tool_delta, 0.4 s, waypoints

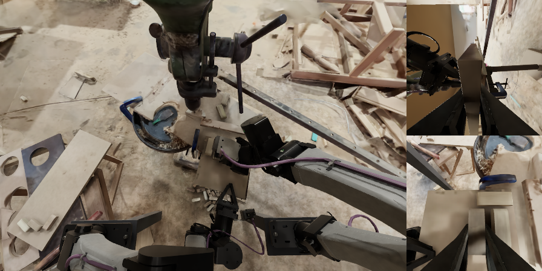R 74 555 124, -57 81 11, 24 3 97, 23. L 94 585 29, 24 4 97, -2 100 -4, 18. Camera 612, 1 94 35, 100 -1 0

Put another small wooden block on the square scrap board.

R497498501500500500477 L500500501500501500482
